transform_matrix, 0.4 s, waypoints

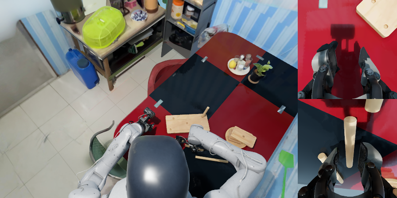R 361 -291 19, -4 -15 -99, 97 -24 -1, 34. L 492 2 113, 55 -46 -69, -64 -77 0, 36. Camera 21 13 1300, 48 0 -88, 2 -100 1
right matrix: 0.241 0.970 -0.043 0.361 0.959 -0.245 -0.146 -0.291 -0.152 -0.006 -0.988 0.019; gripper: 0.034
left matrix: 0.531 -0.643 0.552 0.492 -0.448 -0.766 -0.462 0.002 0.720 -0.002 -0.694 0.113; gripper: 0.036

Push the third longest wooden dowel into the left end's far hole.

right matrix: 0.247 0.968 -0.043 0.363 0.956 -0.250 -0.152 -0.292 -0.158 -0.004 -0.987 0.014; gripper: 0.036
left matrix: 0.531 -0.643 0.552 0.492 -0.446 -0.766 -0.462 0.001 0.720 -0.001 -0.694 0.113
